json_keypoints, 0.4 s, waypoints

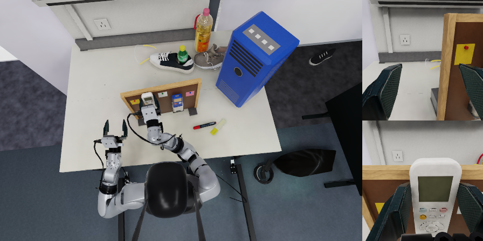R 373 79 279, 99 14 2, 14 -99 1, 47. L 296 228 227, 99 -5 16, -5 -100 0, 65. Camera 28 -39 1004, 31 -2 -95, -7 -100 -1
{"right": {"points": [254.7, 62.4, 276.6, 368.8, 112.2, 278.7, 378.1, 45.8, 279.1]}, "left": {"points": [177.3, 233.8, 207.7, 293.6, 185.9, 227.2, 297.5, 270.8, 227.0]}}

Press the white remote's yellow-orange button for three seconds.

{"right": {"points": [257.6, 63.3, 266.9, 375.1, 90.2, 264.7, 378.1, 67.4, 264.8]}, "left": {"points": [177.3, 233.8, 207.6, 293.6, 185.6, 227.2, 297.5, 271.2, 226.8]}}
